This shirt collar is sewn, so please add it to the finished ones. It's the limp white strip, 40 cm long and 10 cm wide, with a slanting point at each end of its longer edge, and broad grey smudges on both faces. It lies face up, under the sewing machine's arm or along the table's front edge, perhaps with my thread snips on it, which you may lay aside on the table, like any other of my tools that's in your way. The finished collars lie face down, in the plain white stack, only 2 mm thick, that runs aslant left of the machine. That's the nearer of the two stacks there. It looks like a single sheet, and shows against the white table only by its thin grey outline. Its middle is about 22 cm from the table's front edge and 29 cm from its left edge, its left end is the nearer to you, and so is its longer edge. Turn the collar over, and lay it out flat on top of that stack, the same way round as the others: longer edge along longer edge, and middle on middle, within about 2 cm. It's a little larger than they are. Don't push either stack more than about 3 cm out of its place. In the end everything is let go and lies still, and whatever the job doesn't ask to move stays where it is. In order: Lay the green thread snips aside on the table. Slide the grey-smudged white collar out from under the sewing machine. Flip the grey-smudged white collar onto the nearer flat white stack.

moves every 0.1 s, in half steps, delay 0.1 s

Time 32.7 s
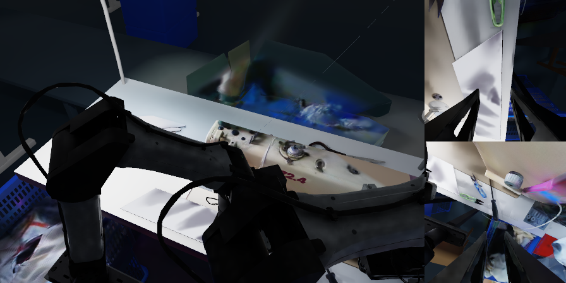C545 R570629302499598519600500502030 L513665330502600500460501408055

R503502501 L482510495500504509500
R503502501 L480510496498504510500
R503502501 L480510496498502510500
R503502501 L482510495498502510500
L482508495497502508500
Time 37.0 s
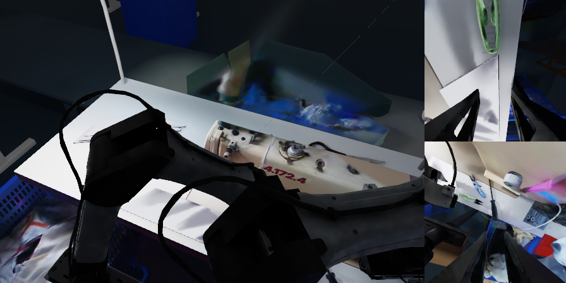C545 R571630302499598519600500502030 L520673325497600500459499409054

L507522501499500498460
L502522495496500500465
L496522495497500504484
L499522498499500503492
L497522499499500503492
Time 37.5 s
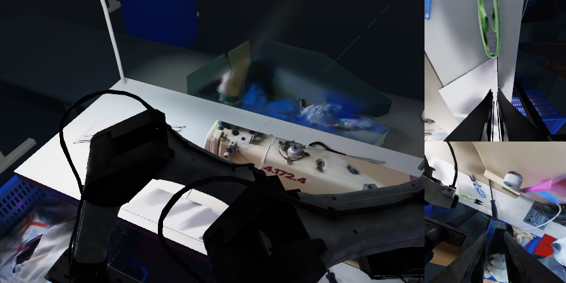C545 R571630302499598519600500502030 L521673324499600500459499409009

L498522501499500503492
L498522501
L498522501
L497522499
L497522499
L497522499
L498522501
L498522501
L498522501
L497522499
L497522499
L498522501
L498522501
L498522501
L481494502499500498492
L466468503499500494492
L451442504498500483492
L447416506498498472492
L461388506497496457492
L470378503496496446492
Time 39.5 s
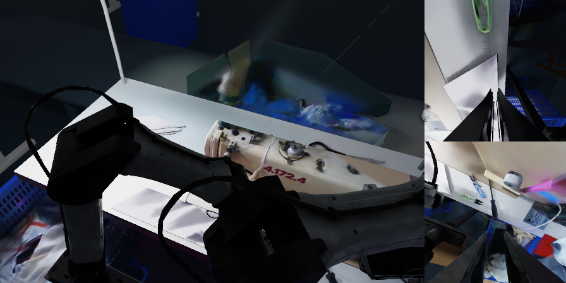C545 R571630302499598519600500502030 L512665325508600500461503408009

L470380506493494445492
L466386508492492446492
L464390513493488448492
L458392514493486450492
L454396516495482453492
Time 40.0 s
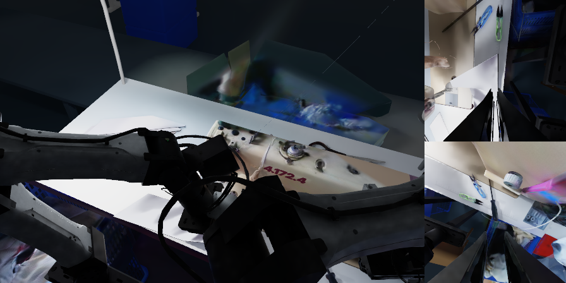C545 R571630302499598519600500502030 L504642329542591502474514404009

L452398516493480454492
L453404518494478456492
L453408518492476457492
L455408517491476458492
L456406519490476456492
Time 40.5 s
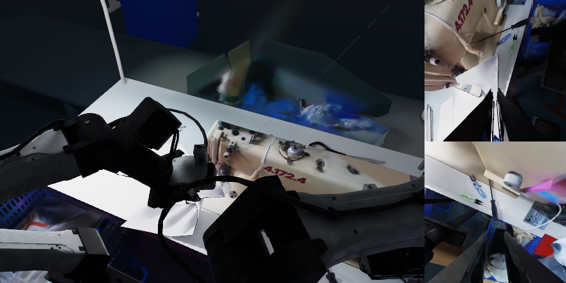C545 R571630302499598519600500502030 L493625336563577512499517401009

L462398527489478454492
L467386534492478451492
L474382542495482449492
L477384544496484451492
L482390551498486450492
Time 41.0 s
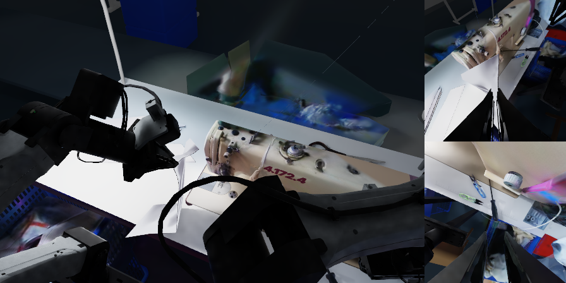C545 R571630302499598519600500502030 L484611347574563525527507404009

L486392554501484451492
L491402555502484450492
L496402560508482447492
L499408563512480447492
L500416564512478447492
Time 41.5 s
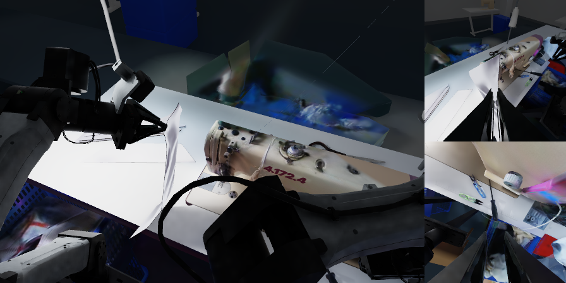C545 R571630302499598519600500502030 L479597362582542539547490412009

L500428564510478448492
L497428568511476446492
L498424570516474446492
L498420570519474447492
L499416572521472447492
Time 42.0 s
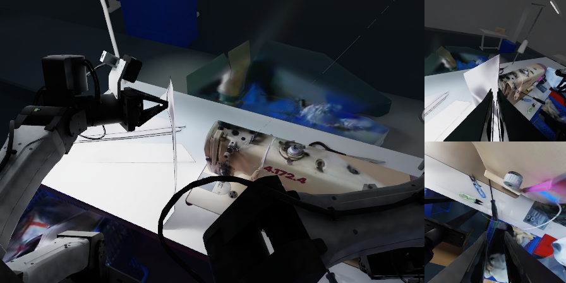C545 R571630302499598519600500502030 L478596376583521552556469423009

L498416574521470447492
L505420575519468448492
L505422575519464448492
L513422576519460448492
L513426576518456449492
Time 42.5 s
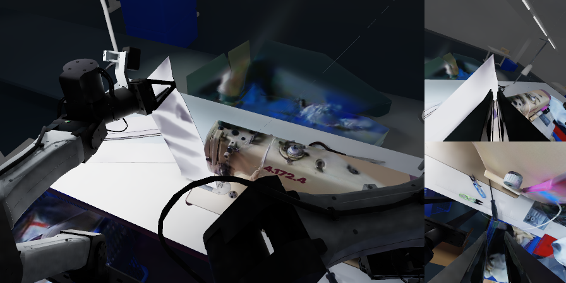C545 R571630302499598519600500502030 L482594389577504564558453433009

L511428577515452453492
L506430577511448455492
L503428574507444459492
L501418575505442460492
L498410574502442463492
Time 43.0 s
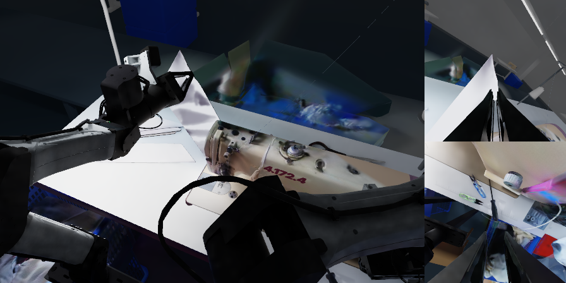C545 R571630302499598519600500502030 L490596404559498580562438452009

L496416573498442463492
L484430550500456473492
L486448545495460476492
L488458539492464479492
L499458543490466480492
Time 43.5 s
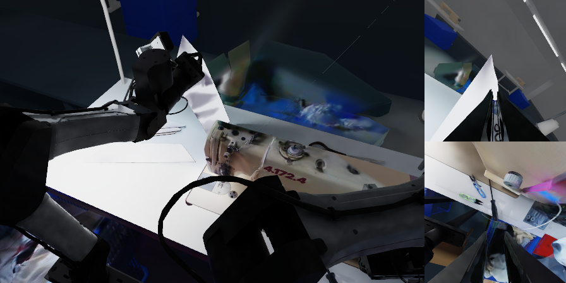C545 R571630302499598519600500502030 L493590416534499594563427476009

L497460526495474485492
L493464521496478487492
L490464520497480488492
L497462521498482487492
L500462518499484489492
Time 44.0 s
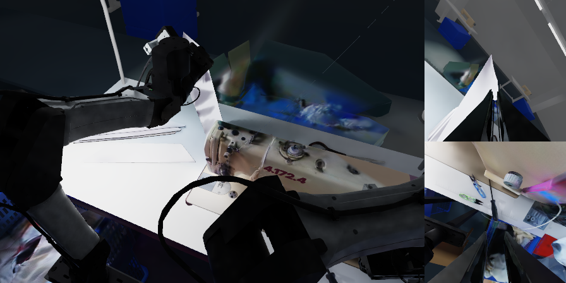C545 R571630302499598519600500502030 L495590421524505597562423489009

L499464516499486489492
L499462516499486489492
L499460516499486489492
L498462510502488490492
L495462504505492493492
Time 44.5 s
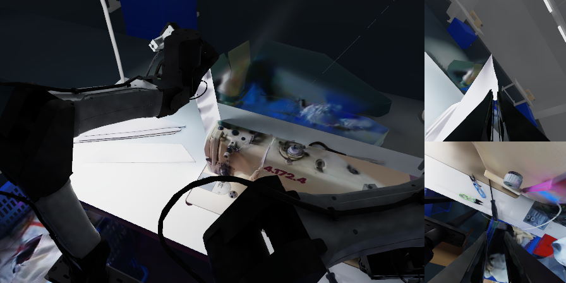C545 R571630302499598519600500502030 L497590424517510598561421497009

L492464502508494494492
L494460501508494494492
L495460503510496493492
L495460503510496493492
L496462502508498494492
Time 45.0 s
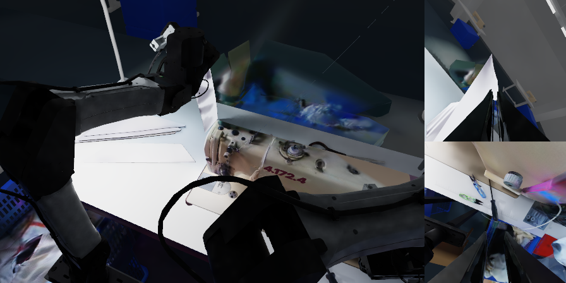C545 R571630302499598519600500502030 L496590425515511598560420499009

L497468499508498494492
L497478499506498495492
L497488499
L499492498
L501494497
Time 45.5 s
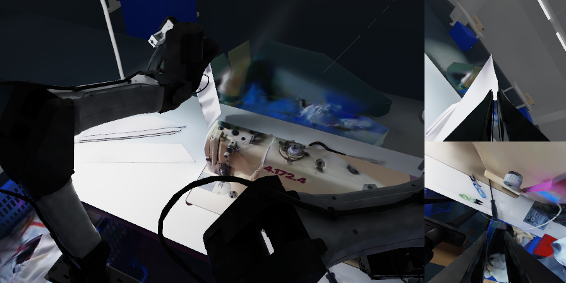C545 R571630302499598519600500502030 L496586425514507599559419498009

L501496497
hold
hold
hold
hold
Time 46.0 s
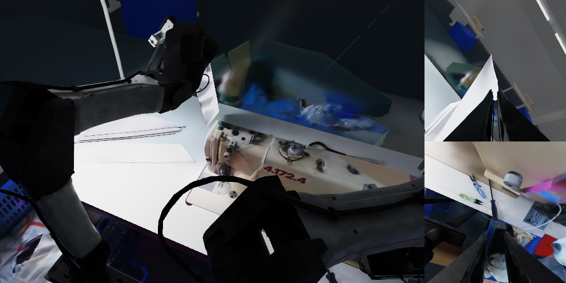C545 R571630302499598519600500502030 L496586425514507599558419498009

hold
hold
hold
hold
hold
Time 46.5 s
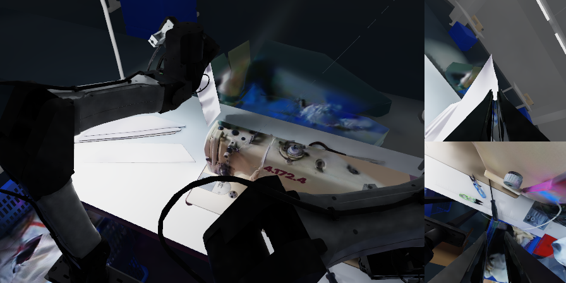C545 R571630302499598519600500502030 L496586425514507599558419498009

hold
hold
hold
hold
hold
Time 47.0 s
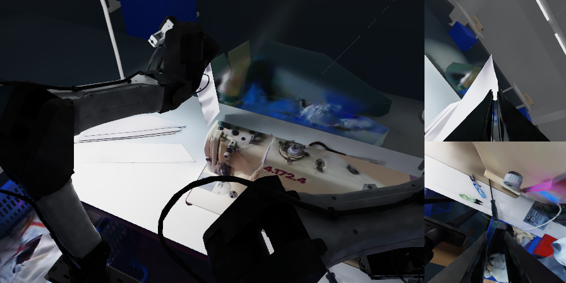C545 R571630302499598519600500502030 L496586425514507599558419497009

hold
hold
hold
hold
hold
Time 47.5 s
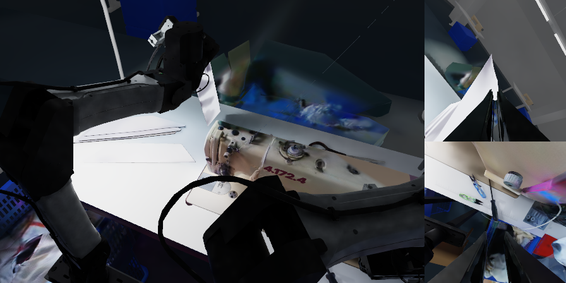C545 R571630302499598519600500502030 L496586425514507599558419497009

hold
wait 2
L500502500511510508492
L500500500521518516492
L500502500529526524492
L499494503535530527492
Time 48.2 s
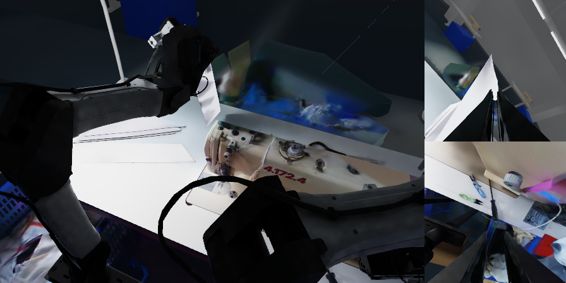C545 R571630302499598519600500502030 L496587424519503598562422490009

L503484501540534527492
L508478498543538528492
L511478495543540530492
L513482494542540531492
L516492492541540534492
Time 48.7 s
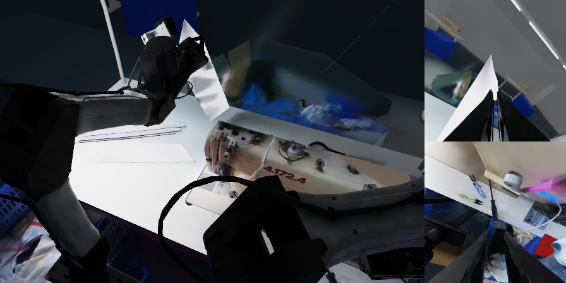C545 R571630302499598519600500502030 L494585425538486591567436462009

L519502493539540534492
L520514495535540536492
L519522498534538537492
L518522496536538538492
L517518494538536537492
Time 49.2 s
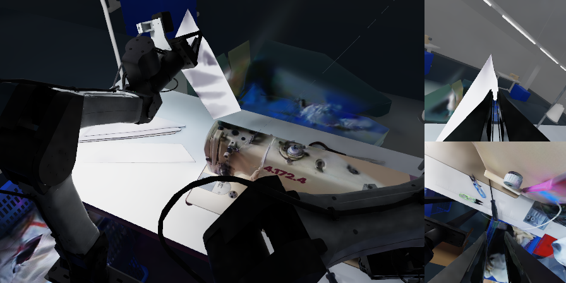C545 R571630302499598519600500502030 L494582425557477579566456439009

L515512490542532535492
L513502489547528533492
L511494486552520526492
L508496485556512519492
L508500485546496502492
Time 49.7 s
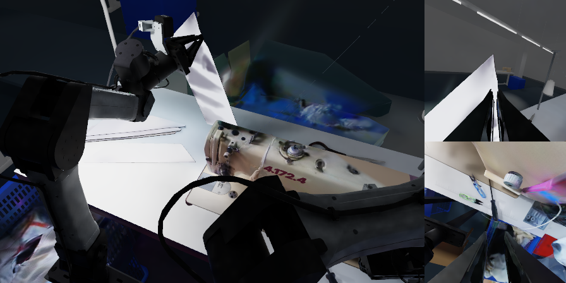C545 R571630302499598519600500502030 L496583422574470561560487421009

L506504486534482488492
L504508489515470475492
L504514494500464469492
L495514504489460463492
L486516513480458463492
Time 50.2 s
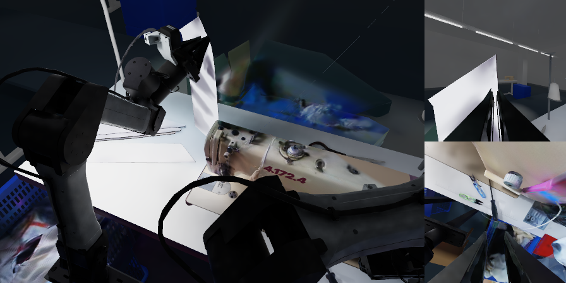C545 R571630302499598519600500502030 L500582417563454563567489426009

L482518518473458462492
L482522518466460463492
L480520514461462466492
L480520514457464467492
L479522512453466472492
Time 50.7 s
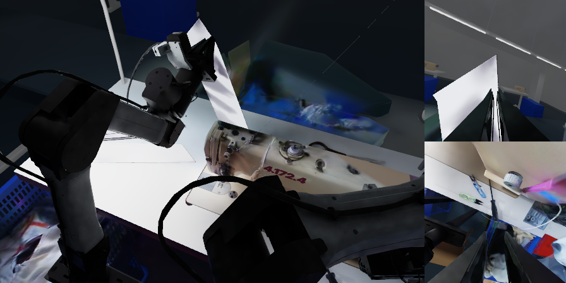C545 R571630302499598519600500502030 L501581417538455580574463444009

L483528515450468475492
L486530518446470480492
L491526518445472482492
L492526515444474485492
L492532515441476489492
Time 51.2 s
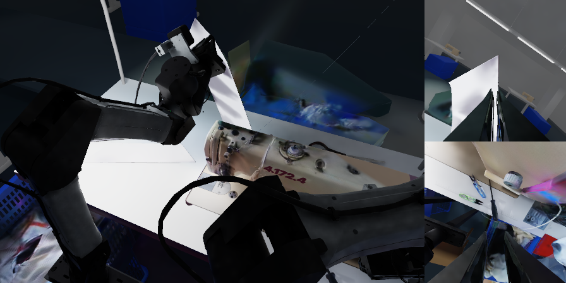C545 R571630302499598519600500502030 L501580417519474595573439469009

L494540514438478492492
L493544512436480496492
L493546508451486499492
L491548504466490503492
L490550503477494507492
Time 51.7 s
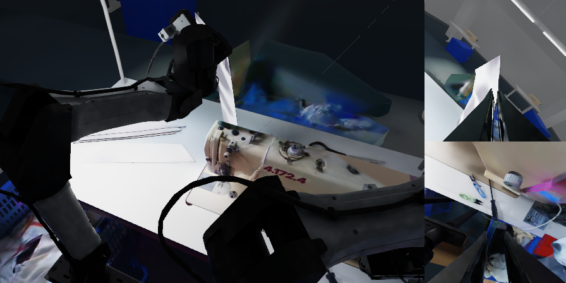C545 R571630302499598519600500502030 L500580418510499600570429493009

L495536504486496507492
L497522504491498504492
L497514504495498503492
L497510504
L499504503
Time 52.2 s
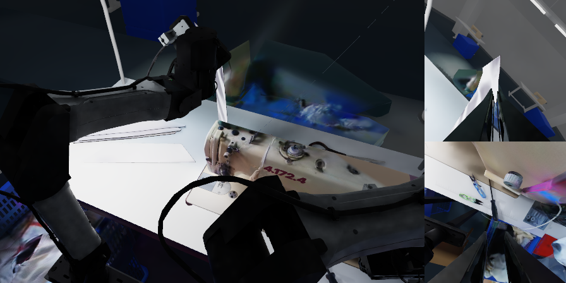C545 R571630302499598519600500502030 L500585418509505599572430498009

hold
hold
hold
hold
hold
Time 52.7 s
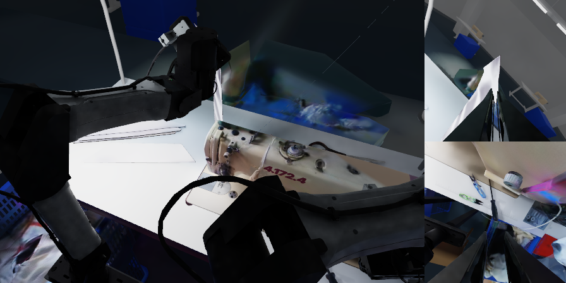C545 R571630302499598519600500502030 L500585418508506599572430498009

hold
hold
hold
hold
hold
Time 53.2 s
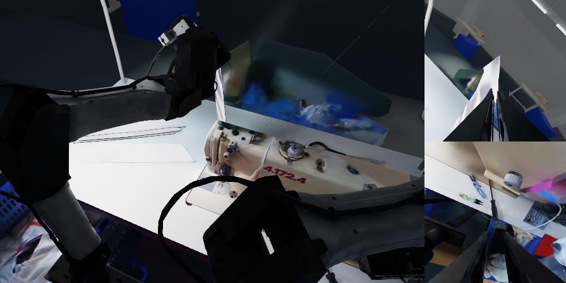C545 R571630302499598519600500502030 L500584418508506599572430498009

hold
hold
hold
hold
hold
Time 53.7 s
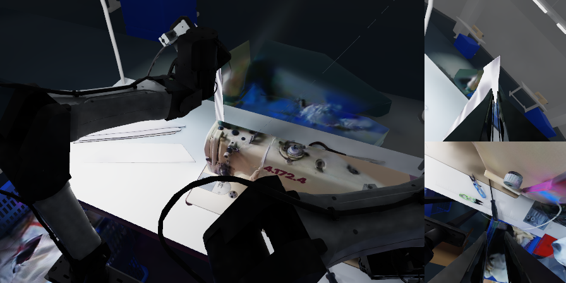C545 R571630302499598519600500502030 L500585418508506599572430498009

hold
hold
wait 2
L484520517489494501492
L465538533476490501492
L463544534473488500492
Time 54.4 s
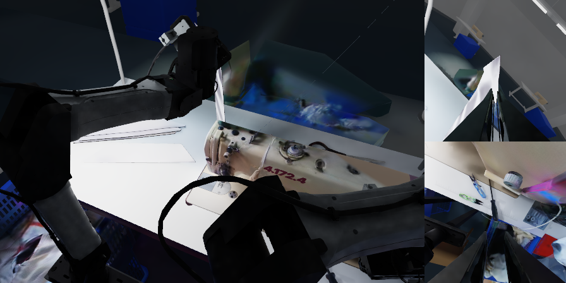C545 R571630302499598519600500502030 L499585420507507599571430500009

L450562533467488501492
L448574530464488500492
L452572525467490501492
L445572520472492498492
L440572514476494496492
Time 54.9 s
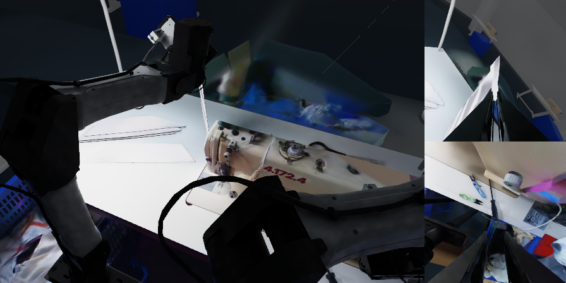C545 R571630302499598519600500502030 L488593427497523597570431518009

L443564510481494494492
L432568497483496493492
L429564486486498489492
L432550480489500487492
L429528472497500484492
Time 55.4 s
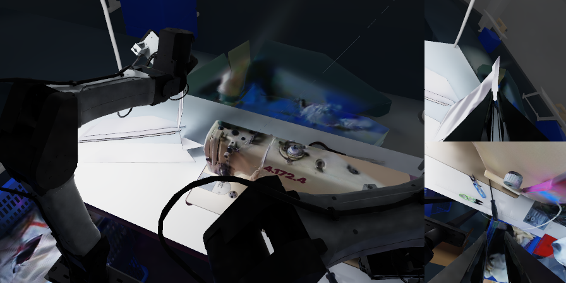C545 R571630302499598519600500502030 L474605429492533594567432530009

L431516467502500481492
L437516466502500481492
L436520464502502481492
L435522463502502481492
L439526461500502482492
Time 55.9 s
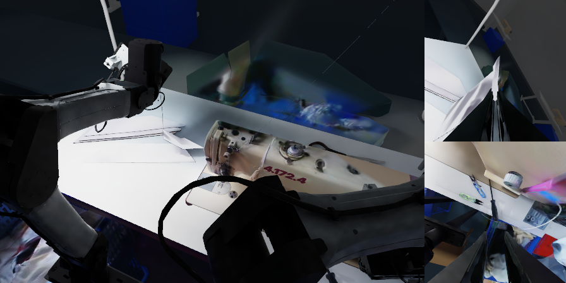C545 R571630302499598519600500502030 L459609424492534594559426532009

L438526459503502483492
L441528457503504483492
L443532456501504484492
L446536457501502484492
L450540457501502484492
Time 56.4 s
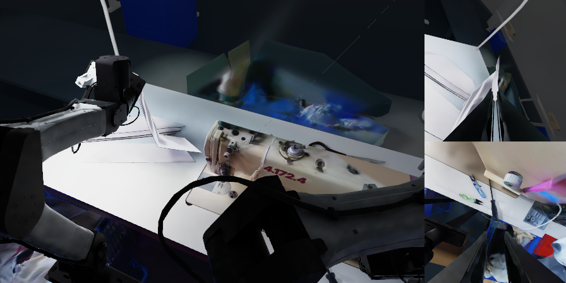C545 R571630302499598519600500502030 L444615417491534593552422534009

L453544458502502486492
L456552459503500488492
L460554459504500489492
L465554459504500489492
L467554458505498491492
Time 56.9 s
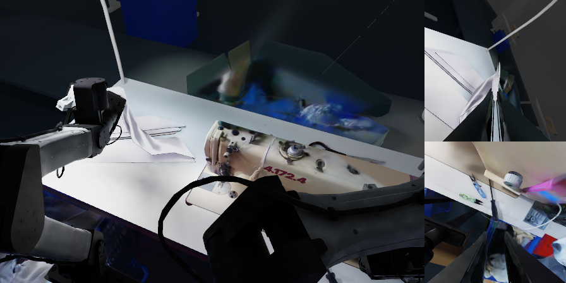C545 R571630302499598519600500502030 L434625410489537592547420537009

L467554460507496492492
L471554463507496492492
L468558467505494491492
L465562470504494489492
L469566473501494488492
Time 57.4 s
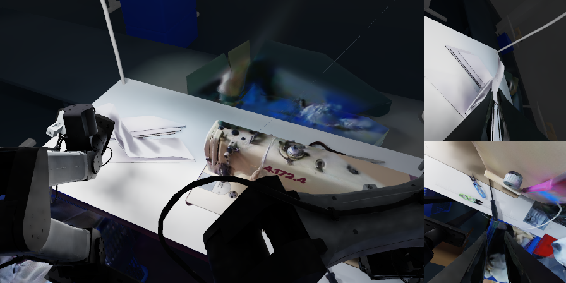C545 R571630302499598519600500502030 L425639403485537591541418540009

L469572473497496479492
L473570477494496470492
L481550485497498470492
L489554483492500466492
L492558484488500461492
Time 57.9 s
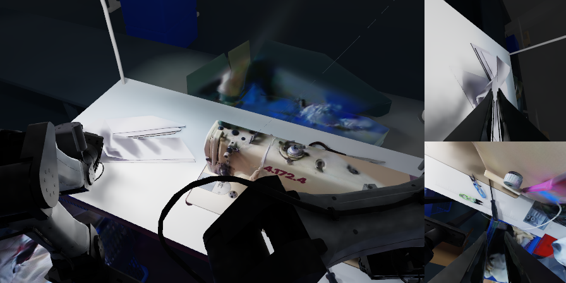C545 R571630302499598519600500502030 L417651400484544588529417547009

L497548484489500468492
L496548487486500471492
L496540491485502474492
L490546489481500474492
L497544486481502478492
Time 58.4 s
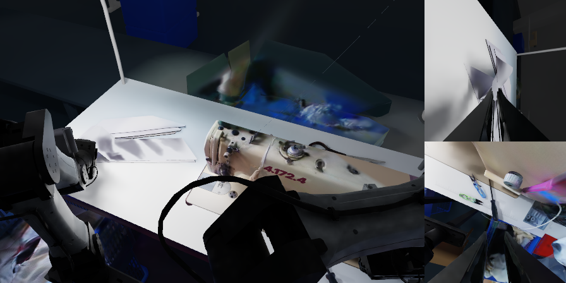C545 R571630302499598519600500502030 L412659399489553584514417554009

L502542486480502481492
L502538486479502484492
L500536487480502485492
L501534484480502487492
L502536481479502488492
